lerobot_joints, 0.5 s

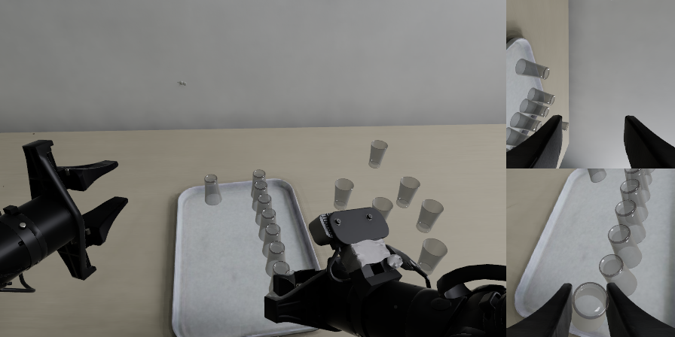R joints 44 96 -18 3 -35 29, 248 -63 88, 60 55 -58, 38 -84 -39, 25. L joints -23 86 -15 1 -54 -101, 330 165 178, 90 -38 -22, 27 8 96, 45. Camera 6 -21 462, 78 1 -63, 0 -100 -2
{"right_j1.pos": 44.5, "right_j2.pos": 95.9, "right_j3.pos": -18.4, "right_j4.pos": 3.4, "right_j5.pos": -35.0, "right_j6.pos": 28.8, "right_grip.pos": 25, "left_j1.pos": -22.9, "left_j2.pos": 86.1, "left_j3.pos": -15.1, "left_j4.pos": 1.3, "left_j5.pos": -54.0, "left_j6.pos": -101.3, "left_grip.pos": 45}

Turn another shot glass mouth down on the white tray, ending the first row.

{"right_j1.pos": 50.5, "right_j2.pos": 99.5, "right_j3.pos": -21.6, "right_j4.pos": 21.2, "right_j5.pos": -32.6, "right_j6.pos": -0.3, "right_grip.pos": 22, "left_j1.pos": -22.9, "left_j2.pos": 86.0, "left_j3.pos": -15.1, "left_j4.pos": 1.4, "left_j5.pos": -53.6, "left_j6.pos": -101.2, "left_grip.pos": 45}
